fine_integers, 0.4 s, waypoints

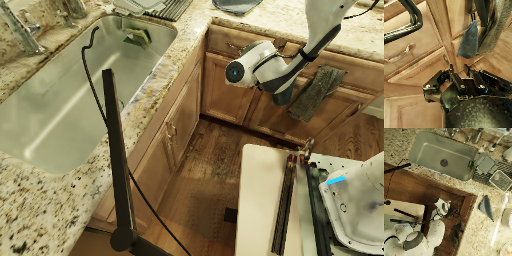R 261 -506 -168, -37 -66 -66, -73 64 -22, 38. Camera 434 240 520, 10 -52 -85, -98 -19 0
26113,-50605,-16756,8783,-22196,6821,3810

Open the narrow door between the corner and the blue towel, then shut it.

25132,-60489,-28631,14652,-19209,6269,3765
